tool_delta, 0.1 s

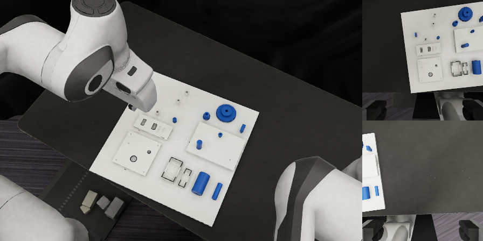R 293 711 170, -1 100 1, 84 1 -54, 78. L -146 726 426, -3 100 -2, 86 2 -52, 78. Camera 1035, 0 89 45, 100 0 0

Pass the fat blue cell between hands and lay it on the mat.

R499494505500500500463
